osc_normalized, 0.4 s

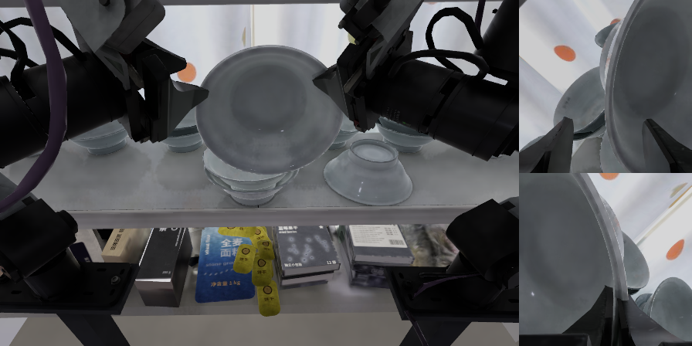R 113 -80 298, 70 70 11, 52 -61 60, 3. L 73 80 313, 69 -71 12, -51 -61 -60, 41. Camera -241 -10 408, 81 3 -59, 3 -100 -1

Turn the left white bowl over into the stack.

[0.000, 0.000, 0.000, 0.000, 0.000, 0.000, 1.00, 0.061, -0.046, -0.049, -0.007, 0.004, 0.018, 0.09]
